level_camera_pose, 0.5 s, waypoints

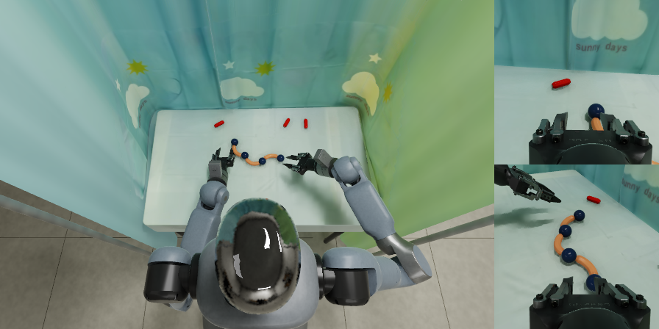R 146 1134 510, -63 66 41, 48 -8 87, 31. L -115 1142 574, 7 50 86, 100 -8 -3, 49. Camera 1215, -2 92 40, 100 2 0
R536784378437566541548492587031 L471786394507550586600492497049

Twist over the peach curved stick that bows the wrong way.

R529786387439579506509499600030 L481790405489558581599500514048
